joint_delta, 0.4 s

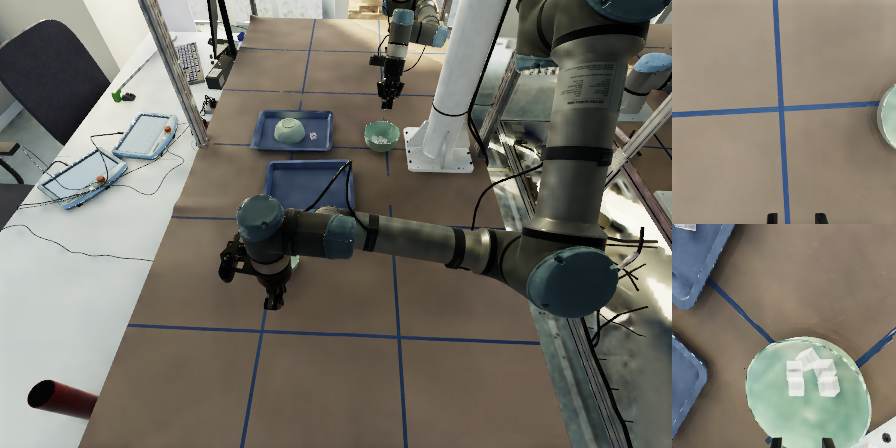R joints 9 -72 124 -73 93 134, 221 -56 174, 10 43 -90, -73 -58 -36, 30. L joints -90 -93 -94 -86 -136 0, 525 790 249, 3 0 -100, -6 -100 0, 29. Camera 382 1126 999, 2 -59 -81, -100 -3 0

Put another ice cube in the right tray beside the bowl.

R485572338557468499499 L500500500500500500501
